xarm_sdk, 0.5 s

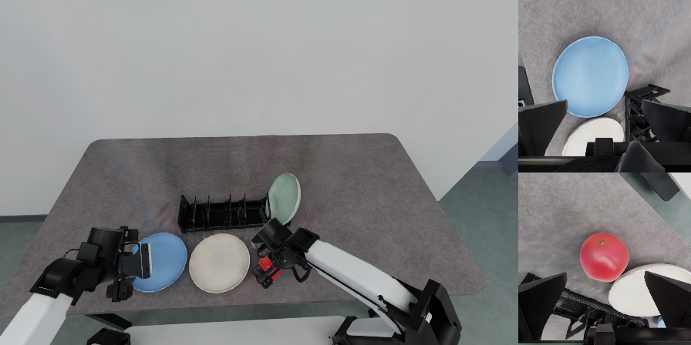R 203 -114 99, 21 16 -97, -62 78 -1, 92. L 205 273 167, 48 0 -88, 88 -3 48, 92. Camera -71 -45 834, 65 -4 -75, -4 -100 1
right.set_servo_cartesian([202.5, -114.4, 99.5, -179.6, 15.0, -141.4])
right.set_gripper_position(850)
left.set_servo_cartesian([205.4, 273.5, 167.2, 151.4, -1.0, 88.6])
left.set_gripper_position(844)

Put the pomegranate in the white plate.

right.set_servo_cartesian([203.7, -115.3, 99.7, -179.3, 15.2, -141.5])
left.set_servo_cartesian([205.5, 270.3, 167.9, 151.4, -0.3, 87.8])
left.set_gripper_position(849)
